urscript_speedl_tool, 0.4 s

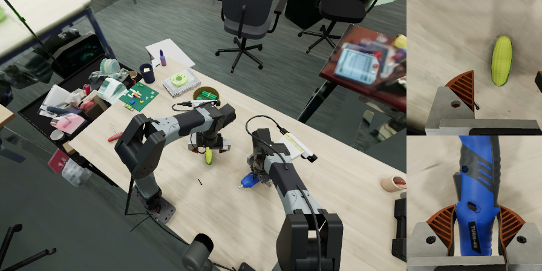R 228 753 243, 18 98 9, 57 -3 -82, 56. L 20 737 338, -1 100 -1, 100 1 0, 88. Camera 807, 0 87 49, 100 0 0

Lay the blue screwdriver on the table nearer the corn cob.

speedl(in_tool([-0.007, -0.002, 0.044, 0.01, 0.01, 0.00]), a=5) # right
rq_move(218) # right
speedl(in_tool([0.000, 0.008, 0.068, 0.00, 0.00, -0.06]), a=5) # left
rq_move(99) # left
